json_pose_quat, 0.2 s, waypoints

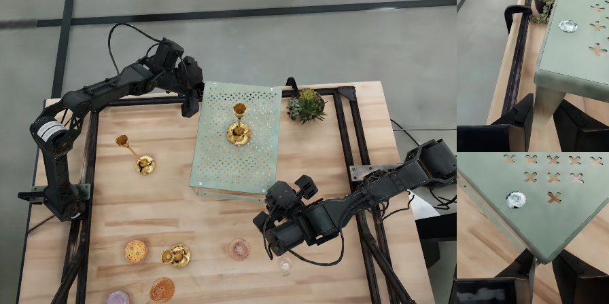R -16 -139 143, 53 37 -76, 60 -80 3, 13. L 321 24 135, 3 -78 -63, -100 -6 3, 16. Camera -161 -13 995, 31 -2 -95, -6 -100 0
{"right": {"position": [-0.016, -0.139, 0.143], "rotation": [0.097, -0.890, -0.300, -0.330], "gripper": 0.013}, "left": {"position": [0.321, 0.024, 0.135], "rotation": [0.305, 0.662, -0.613, 0.305], "gripper": 0.016}}

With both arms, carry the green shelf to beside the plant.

{"right": {"position": [-0.014, -0.149, 0.143], "rotation": [0.106, -0.886, -0.313, -0.326], "gripper": 0.000}, "left": {"position": [0.318, 0.026, 0.135], "rotation": [0.299, 0.672, -0.601, 0.311], "gripper": 0.000}}
